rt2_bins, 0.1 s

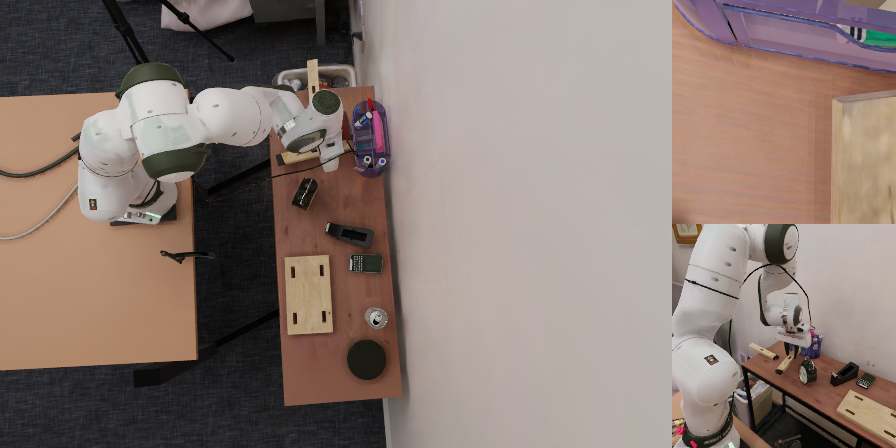R 524 106 56, 0 0 -100, 14 -99 0, 35. Camera 510 -334 1456, 2 14 -99, 100 -9 1

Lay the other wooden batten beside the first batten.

0 120 146 132 128 128 158 255
